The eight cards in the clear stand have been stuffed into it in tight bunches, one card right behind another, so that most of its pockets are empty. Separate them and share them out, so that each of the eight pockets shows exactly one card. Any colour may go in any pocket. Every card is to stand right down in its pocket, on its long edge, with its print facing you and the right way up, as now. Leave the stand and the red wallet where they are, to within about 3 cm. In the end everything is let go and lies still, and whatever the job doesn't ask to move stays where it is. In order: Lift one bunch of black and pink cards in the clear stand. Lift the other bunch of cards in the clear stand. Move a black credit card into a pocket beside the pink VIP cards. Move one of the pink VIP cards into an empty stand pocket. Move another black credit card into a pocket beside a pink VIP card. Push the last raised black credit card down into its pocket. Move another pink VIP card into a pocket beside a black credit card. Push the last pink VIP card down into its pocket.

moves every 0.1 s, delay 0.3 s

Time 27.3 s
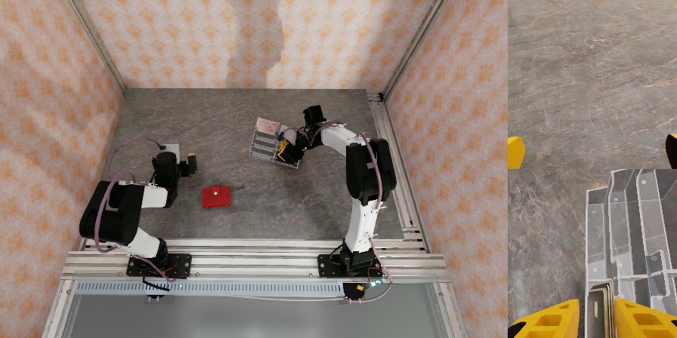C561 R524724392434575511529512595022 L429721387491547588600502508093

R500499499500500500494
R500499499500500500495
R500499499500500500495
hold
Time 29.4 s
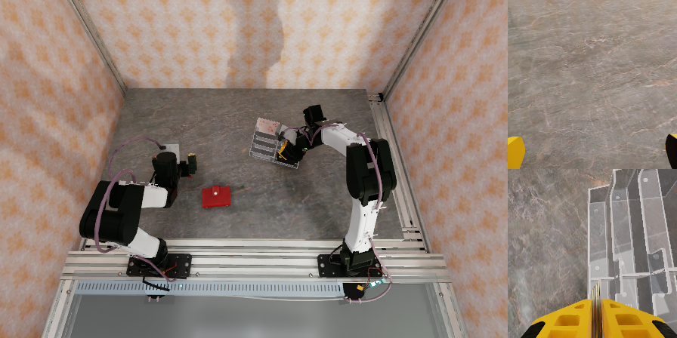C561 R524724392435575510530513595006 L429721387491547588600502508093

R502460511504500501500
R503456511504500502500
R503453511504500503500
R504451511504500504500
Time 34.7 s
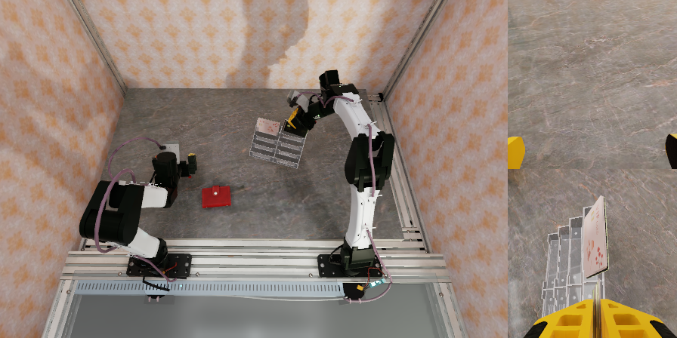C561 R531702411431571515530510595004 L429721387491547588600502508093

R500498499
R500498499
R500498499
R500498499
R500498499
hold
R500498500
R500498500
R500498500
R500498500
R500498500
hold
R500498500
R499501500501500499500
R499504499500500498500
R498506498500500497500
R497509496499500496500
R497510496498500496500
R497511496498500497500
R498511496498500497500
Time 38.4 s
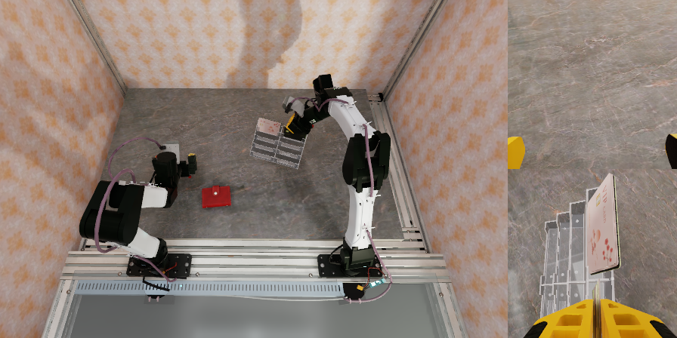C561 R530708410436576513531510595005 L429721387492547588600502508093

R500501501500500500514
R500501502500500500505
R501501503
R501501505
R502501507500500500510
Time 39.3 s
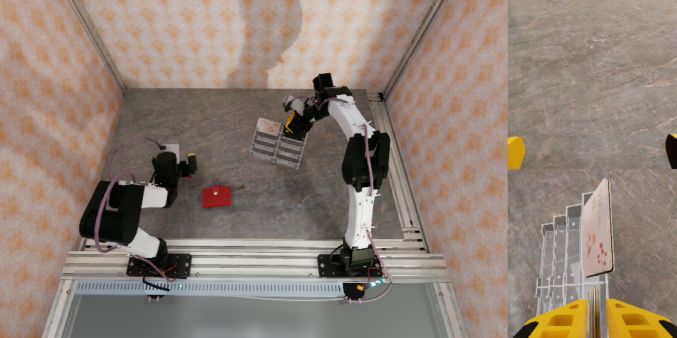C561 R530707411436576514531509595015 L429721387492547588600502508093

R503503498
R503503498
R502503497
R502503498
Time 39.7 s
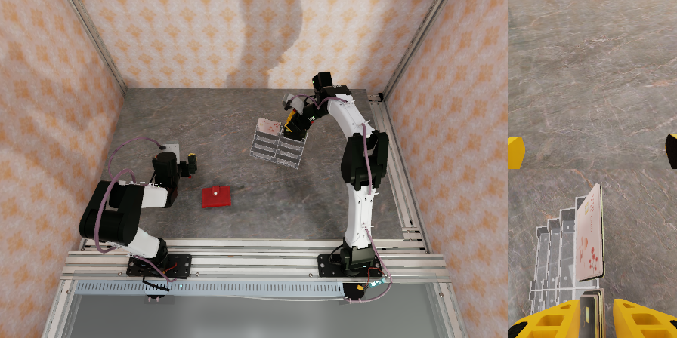C561 R529707413436575515531508595022 L429721387492547588600502508093

R502495498
R502487499
R504478497500499500518
R507473495500499500518
R513476490500501502540
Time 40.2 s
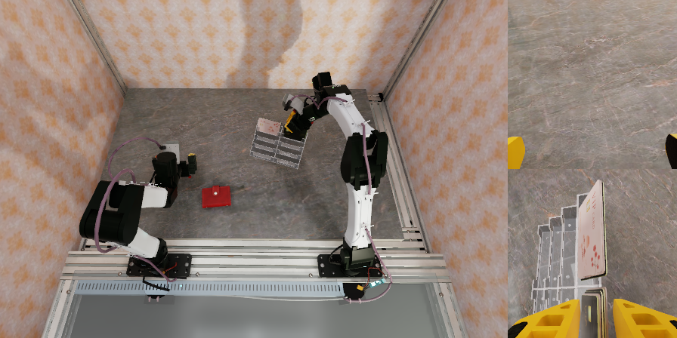C561 R529707412436576514531509595022 L429721387492547588600502508093

R518479486501503504540
R523484481505506510539
R525477479512508515519
R524469484520510520507
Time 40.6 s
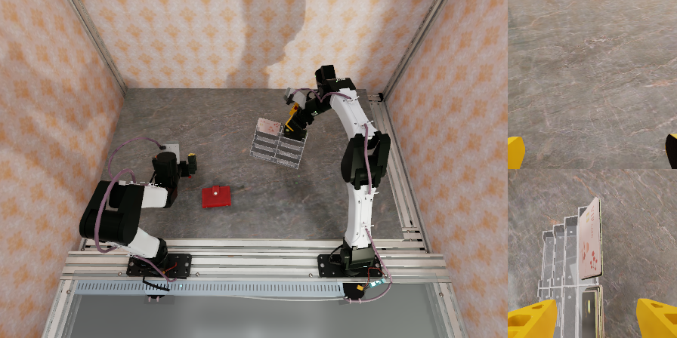C561 R531702412436576514532510594064 L429721387492547588600502508093

R522464493525512522500
R518470495526512523500
R516476495526512523500
R512482493526511522500
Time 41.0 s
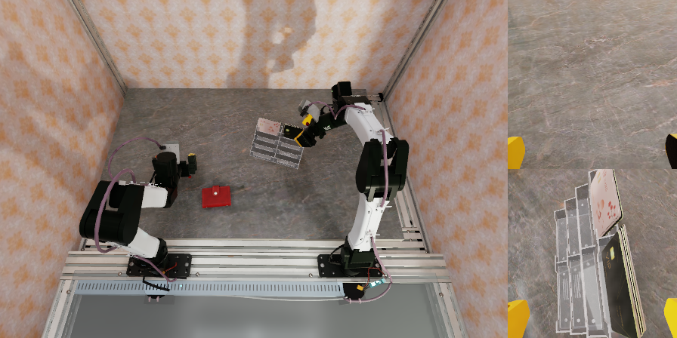C561 R541705402431570520541515590093 L429721387492547588600502508093

R508483492526511521500
R504477498524507516500
R501475502524506515500
R500474504524506514500
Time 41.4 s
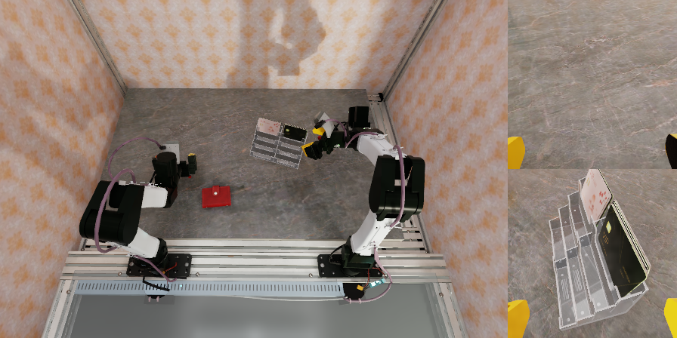C561 R548708395425553539552512584093 L429721387492547588600502508093

R500477500520505511500
R497476504518504509500
R495475509517503506500
R493482508514502505500
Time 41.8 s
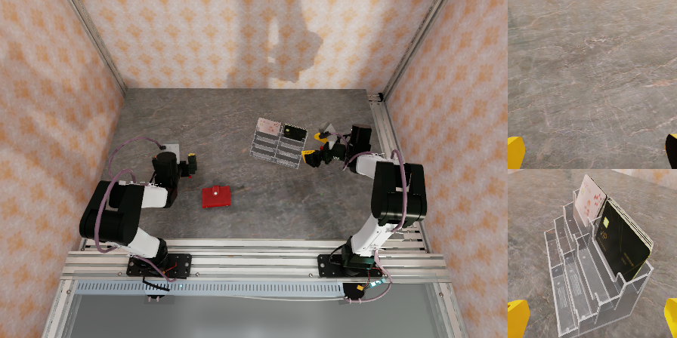C561 R548712393423538551558511580093 L429721387492547588600502508093

R494490505509501503500
R492494504507501502500
R492494504506501501500
R491495504506501501500
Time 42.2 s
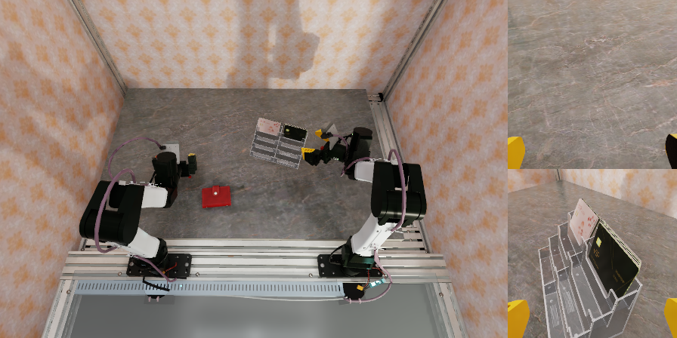C561 R548708396423528557561506579093 L429721387492547588600502508093

R492496506505502501500
R495494505505503500500
R498492505505503500500
R500491504506503500500
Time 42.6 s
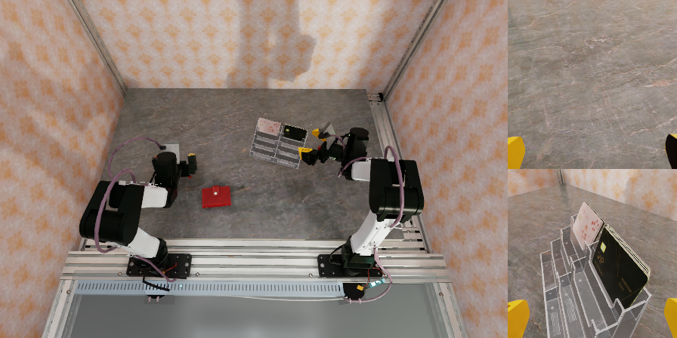C561 R545709397421526556559506580093 L429721387492547588600502508093

R501490504506503500500
R501491504506503499500
R501492503505503499500
R500493502505502499500
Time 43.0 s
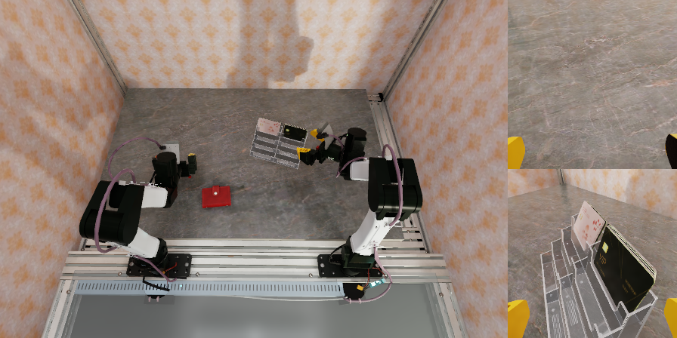C561 R544709397421526556559507580093 L429721387492547588600502508093

R500494501504501500500
R500495499
R500497499
R500498499
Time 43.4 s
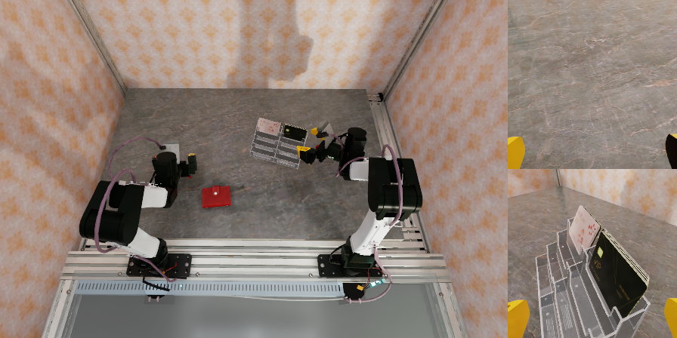C561 R544708398423524559561503579093 L429721387492547588600502508093

R500497499
R500498499
R500498499
R500498499
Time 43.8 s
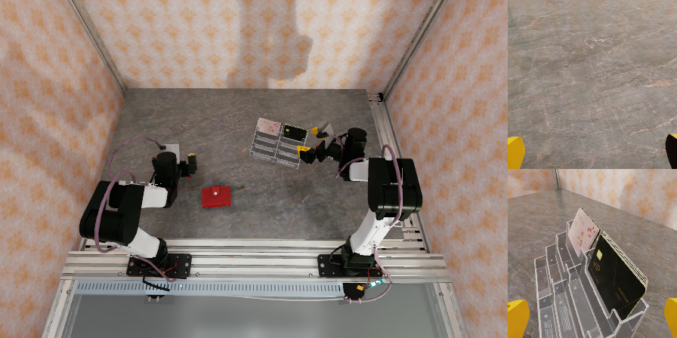C561 R544708398423524559561503579093 L429721387492547588600502508093

R500498500
R500497500
R500498499
R500498499
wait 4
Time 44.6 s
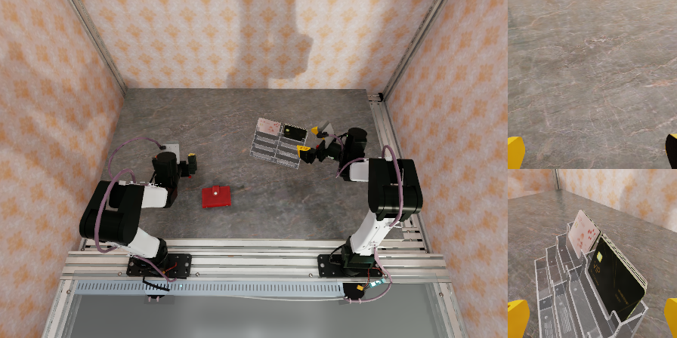C561 R544707398423523559561502579093 L429721387492547588600502508093

R502500499
R504498498
R501499499
R497501500
R494504501
R494505502
R495505503
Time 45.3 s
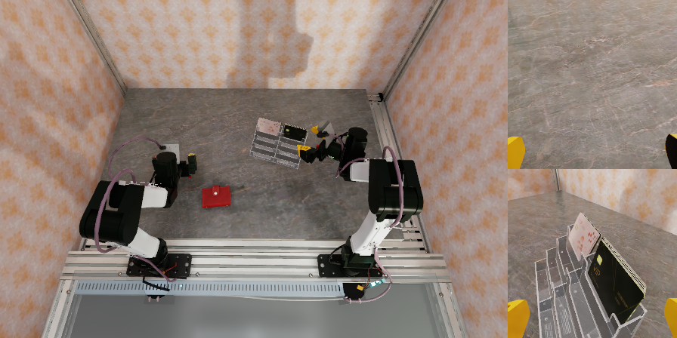C561 R544706398423523559561501579093 L429721387492547588600502508093

R497505503
R499505504
R500505504
R500505504
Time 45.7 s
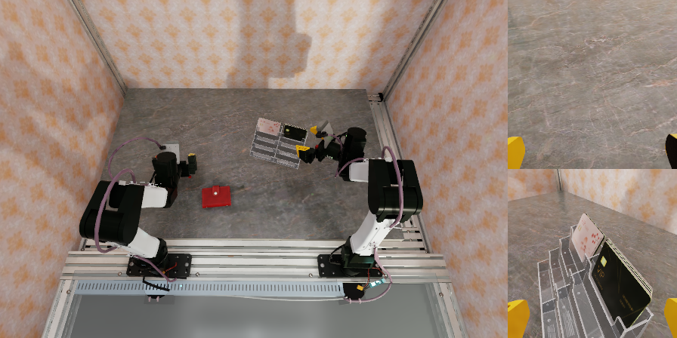C561 R543706398422523559560502580093 L429721387492547588600502508093

R500505504
R500505504
R500505504
R500503503
R500501503
R500498503
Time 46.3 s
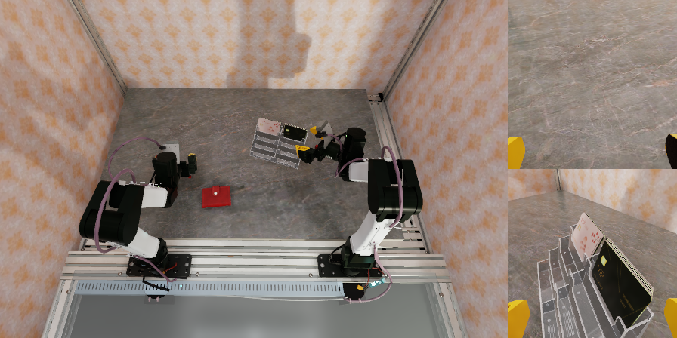C561 R543707398423523559561502579093 L429721387492547588600502508093

R500497502
R500498501
hold
hold
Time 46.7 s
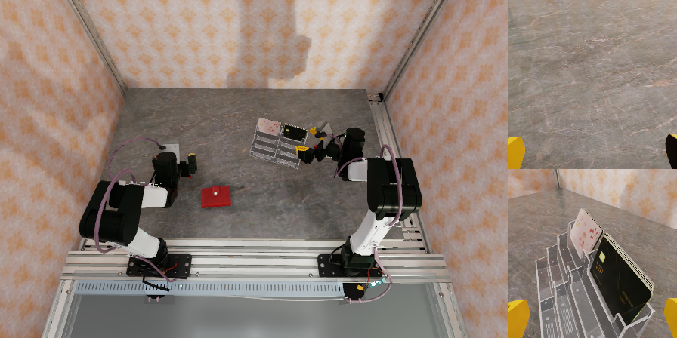C561 R543708398423524559561503579093 L429721387492547588600502508093

hold
hold
R498501502
R495502503
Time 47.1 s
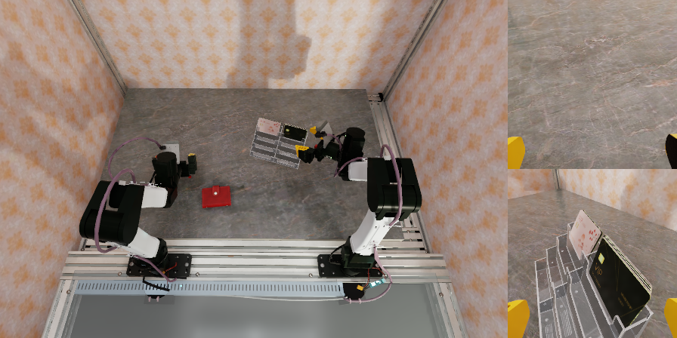C561 R543707398423524559561503579093 L429721387492547588600502508093

R496502503
R498502502
hold
hold
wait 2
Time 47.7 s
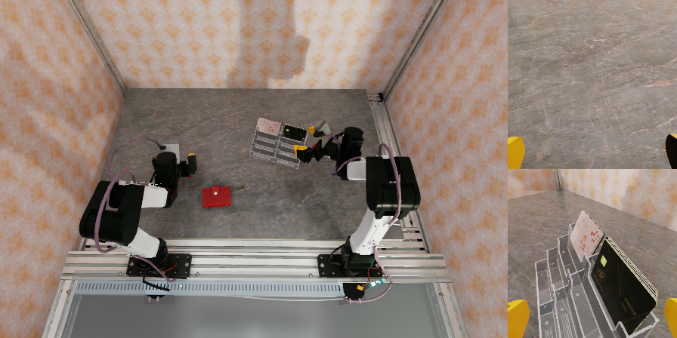C561 R542708399422523559561502579093 L429721387492547588600502508093

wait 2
R501500500500500500460
R501500500500500500460
R501500500500500500464
R500500500500500500485
R500500500500500500492
hold
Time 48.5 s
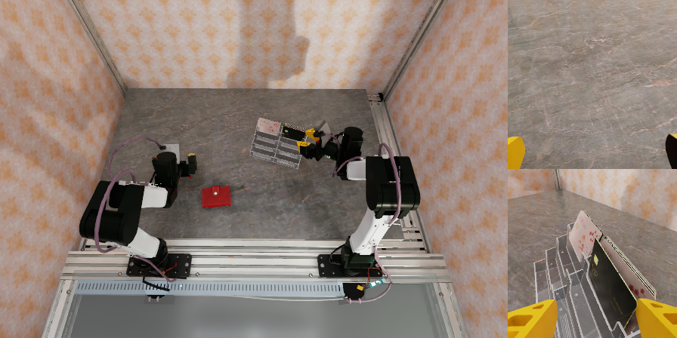C561 R542708399423523559561502579050 L429721387492547588600502508093

hold
hold
hold
hold
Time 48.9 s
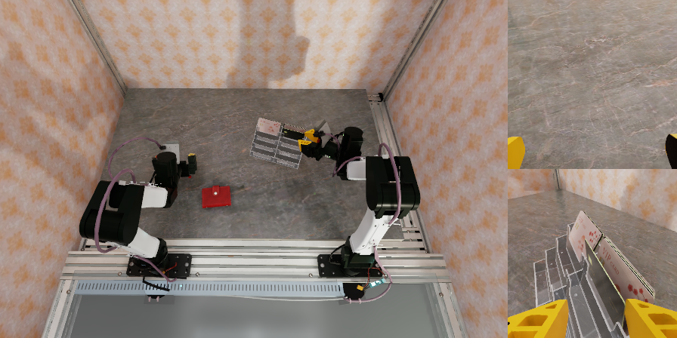C561 R542708399423523559561502579039 L429721387492547588600502508093

hold
hold
R500500499500500500516
R500500499500500500516
R500500499500500500509
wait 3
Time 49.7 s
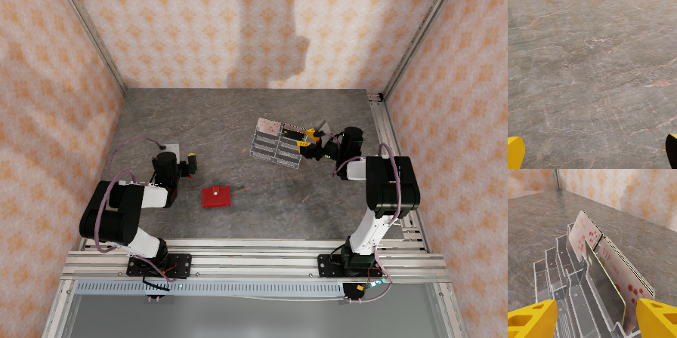C561 R542708399423523559561502579054 L429721387492547588600502508093

R504498497
R507495494
R509487490500501500500
R512479487499502500500
R511470484499508499539
R508468484498514499539
R503479489495521499520
R500492496493525500500
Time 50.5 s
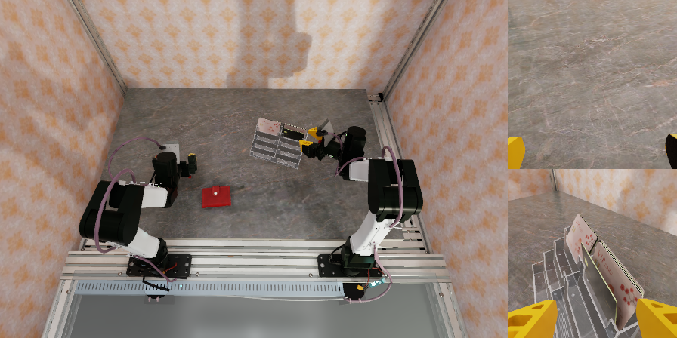C561 R545702398425522562564500577073 L429721387492547588600502508093

R497504502492528500500
R501508506492531500500
R504505509494533500500
R507501509496534500500
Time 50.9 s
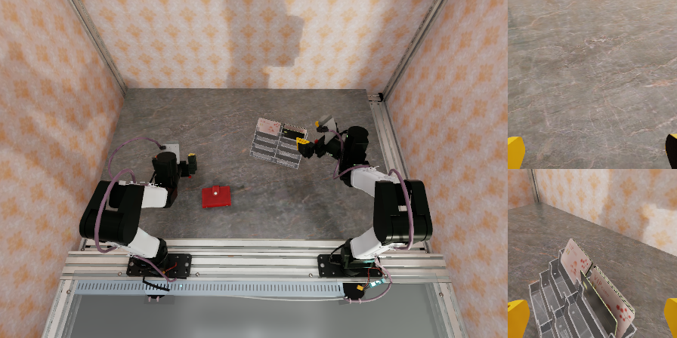C561 R543694396435522573574499567093 L429721387492547588600502508093

R509499509498534500500
R510497509498535500500
R510495510499535500500
R510494512499535499500
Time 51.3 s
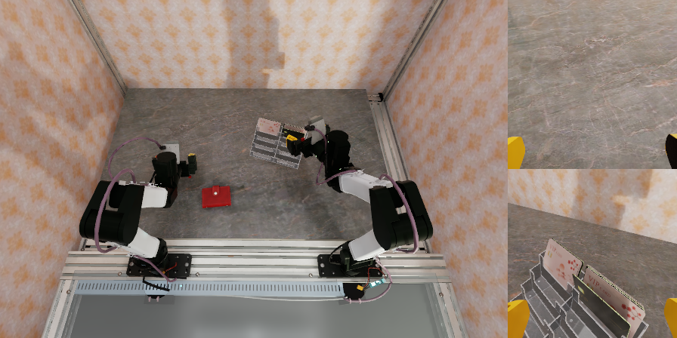C561 R539697398455527585589502546093 L429721387492547588600502508093

R510496513499535499500
R510500511498535499500
R510503509497535499500
R510504508497534498500
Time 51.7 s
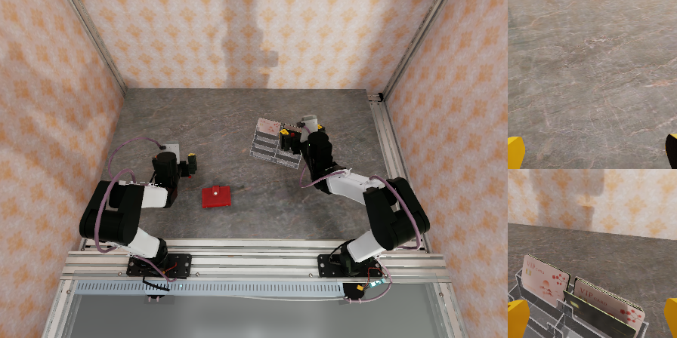C561 R537695401481527594598502520093 L429721387492547588600502508093

R510510506498530498500
R510515504498524498500
R510518502498519497500
R508514501498515497500
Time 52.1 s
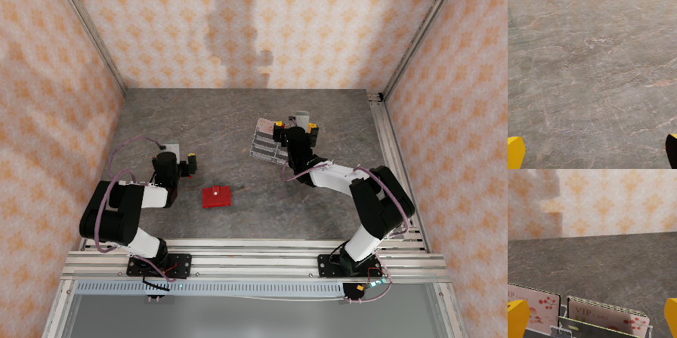C561 R535694405507527596600502492093 L429721387492547588600502508093

R506509500499511498500
R504507499499507498500
R504509499499505498500
R502511499498504498500
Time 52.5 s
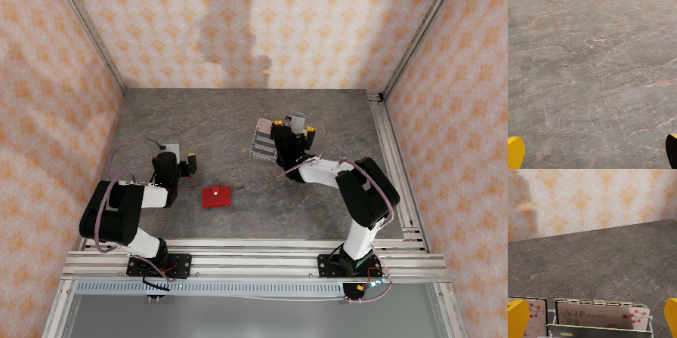C561 R536699407524528593597501475093 L429721387492547588600502508093

R501510500499504498500
R501506500500504498500
R501502499500503499500
R501498500501503499500
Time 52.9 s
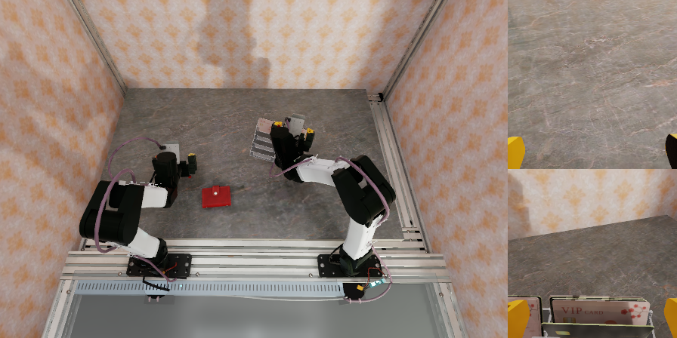C561 R537702407526529592596500473093 L429721387492547588600502508093

R501496500
R501496500
R501497500
R500498499
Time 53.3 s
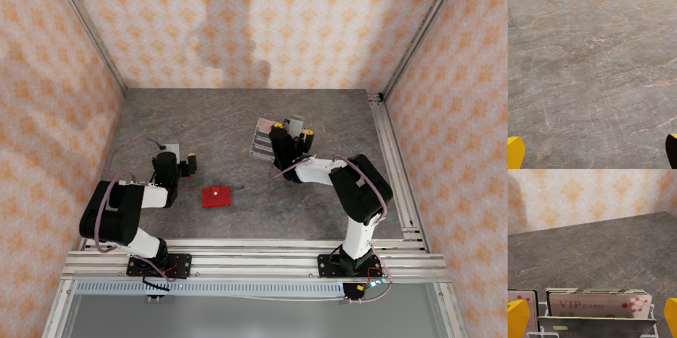C561 R537704407527530592596499472093 L429721387492547588600502508093

hold
hold
R501502500
R501502500
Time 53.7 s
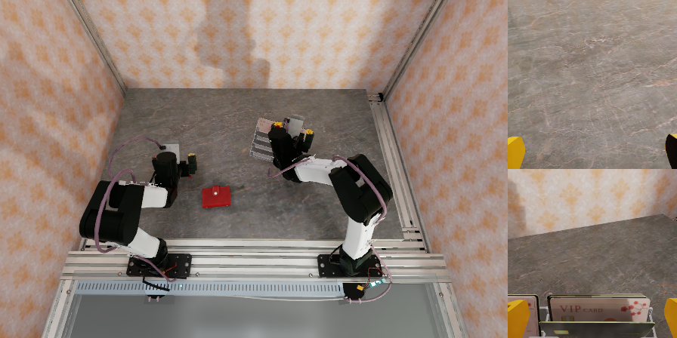C561 R537702407529528592595500470093 L429721387492547588600502508093

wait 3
R501503501
R501506502
R501509502
R500510502
R500506502
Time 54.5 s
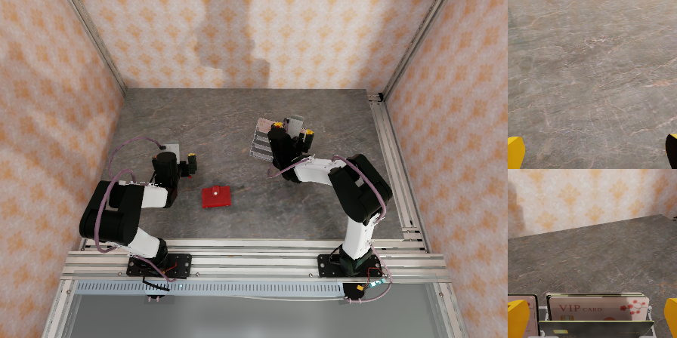C561 R537703406529528591595499470093 L429721387492547588600502508093

R500505501
R500506501
R500506500
R501506500
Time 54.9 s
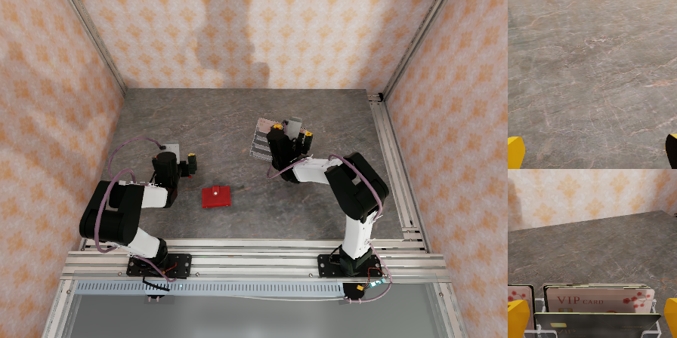C561 R537706407530529591595497470093 L429721387492547588600502508093

R502504499
R502503499
R502503498
R502504498
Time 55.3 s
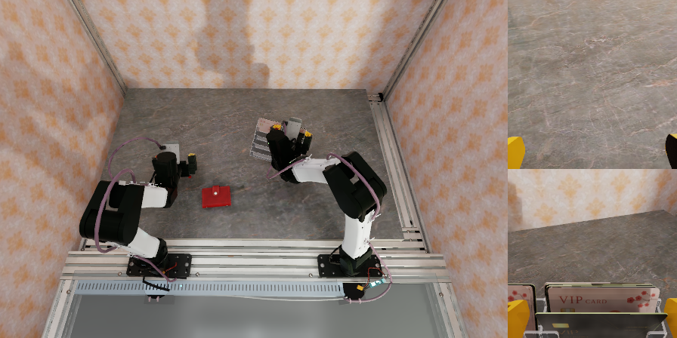C561 R536707407530529591595498470093 L429721387492547588600502508093

R502504498
R501504498
R500502499
hold
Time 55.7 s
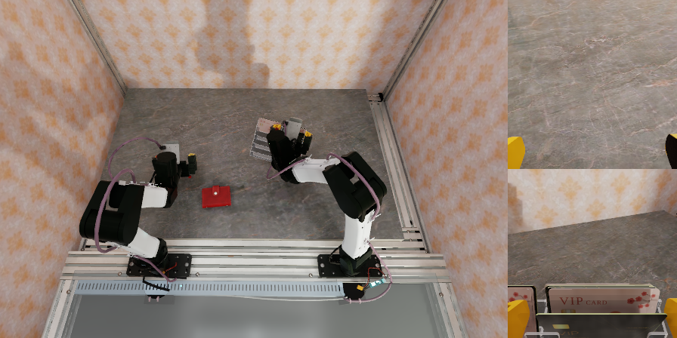C561 R537707407529528591595499470093 L429721387492547588600502508093

hold
hold
R499500500499499500495
R499500500499499500495
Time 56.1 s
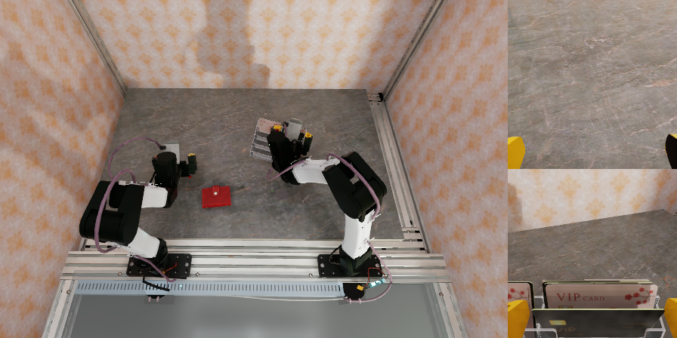C561 R537707407529528591595499470093 L429721387492547588600502508093

R499501500499499500495
R499500500500499500495
R500501500500499500495
R500500500500500500495
R500500500499500500495
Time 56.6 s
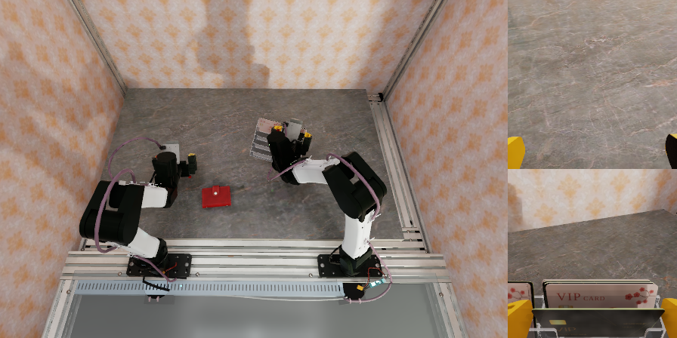C561 R537707407529528591595499470086 L429721387492547588600502508093

R500500500499500500495
R501493501499500500509
R501485502
R502476502
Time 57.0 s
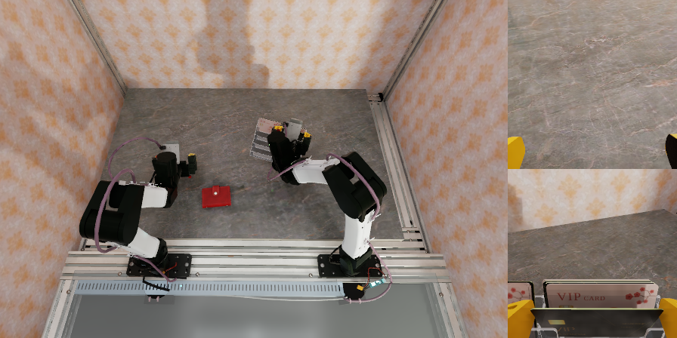C561 R537707407529528591595499470084 L429721387492547588600502508093

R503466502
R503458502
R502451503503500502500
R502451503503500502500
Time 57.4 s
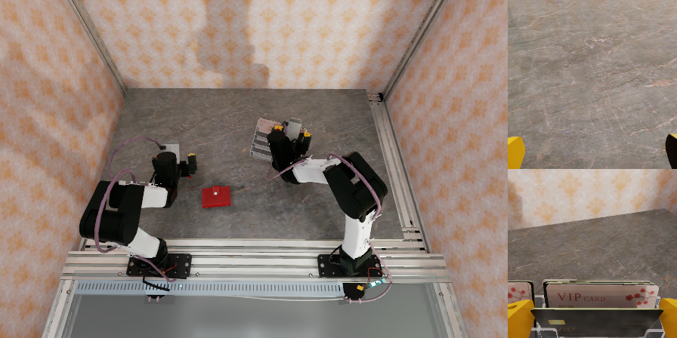C561 R537707407529530591595498470085 L429721387492547588600502508093

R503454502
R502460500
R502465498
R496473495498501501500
